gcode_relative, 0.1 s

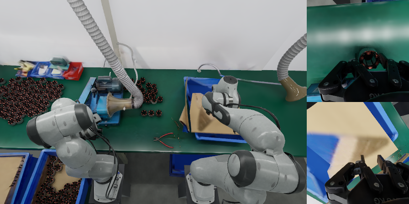R 379 -372 231, 0 1 -100, -71 70 0, 36. L 291 440 24, 0 0 -100, 9 100 0, 55. Camera -159 -2 1224, 52 1 -85, 2 -100 0

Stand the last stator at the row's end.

T1 G91 G1 X0.0 Y0.0 Z0.0 A0.0 B0.0 C0.0 S36.0
T2 G91 G1 X-0.4 Y-0.2 Z0.4 A0.0 B0.0 C0.0 S14.5
